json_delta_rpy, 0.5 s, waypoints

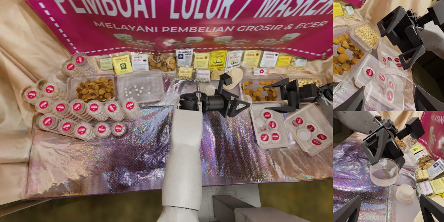R 491 0 171, -1 99 -15, 98 4 19, 74. L 480 89 156, 8 -99 -14, -71 -16 68, 59. Base. Camera 272 394 775, 28 -4 -96, -3 -100 3

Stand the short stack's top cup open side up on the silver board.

{"right": {"position": {"x": -34.8, "y": -17.3, "z": -18.3}, "rotation": {"roll": -30.0, "pitch": 7.0, "yaw": -17.6}, "grip": 0.83}, "left": {"position": {"x": 36.5, "y": 82.9, "z": -17.9}, "rotation": {"roll": 31.3, "pitch": -2.2, "yaw": -8.9}, "grip": 0.64}, "base": {"forward": -0.1, "left": 0.0, "turn_left": 0.0}}
